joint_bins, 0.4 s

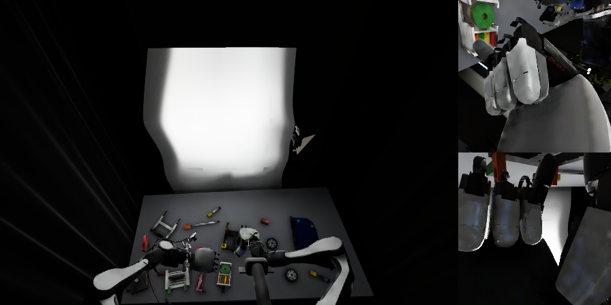R joints -36 -83 50 91 62 -110, 386 13 62, 3 72 -70, -97 20 16, 33, tips 31 103 75, 33 45 81, 25 75 10, 40 75 -2, 55 74 -18. L joints 45 -40 52 84 -56 38, 297 171 117, -25 4 -97, -14 -99 -1, 50, tips 33 -112 71, 34 -37 74, 16 -73 11, 30 -72 -4, 44 -72 -18. Camera -56 55 1193, 70 -2 -71, -4 -100 -2

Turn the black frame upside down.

119 124 136 119 125 137 79 128 128 128 128 128 128 128 128 128 128 128 128 128 128 128 128 128 128 128 128 128 151 128 128 128 128 128 128 128 128 128 128 128 128 128 128 128
